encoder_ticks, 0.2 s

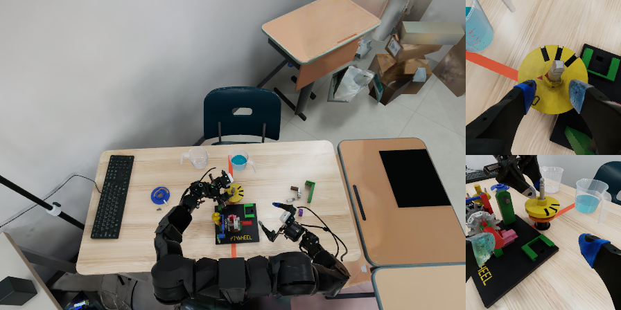R joints 1 43 -38 61 17 28 48, 274 -142 130, 65 75 -14, 76 -66 0, 91. L joints -47 -14 58 41 -28 -41 17, 390 3 99, 26 -64 -72, -92 -39 1, 35. Camera -87 -10 1242, 50 0 -87, -3 -100 -2
2059,2540,1614,2746,2239,2364,2589,91,1512,1891,2709,2509,1728,1577,2245,35

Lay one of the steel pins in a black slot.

2059,2540,1614,2746,2239,2364,2589,92,1574,1801,2663,2685,1660,1652,2355,35
